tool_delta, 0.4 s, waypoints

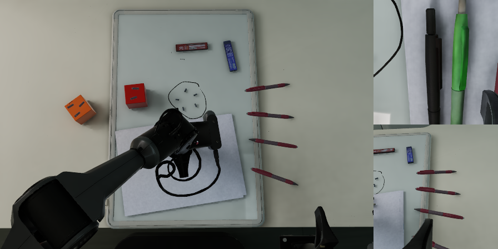R 291 593 -42, -4 52 85, 100 5 1, 100. L -8 821 108, 0 100 1, 15 1 -99, 9. Camera 865, 1 98 20, 100 -1 0

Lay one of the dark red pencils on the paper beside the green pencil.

R500500500 L501503509500500501491
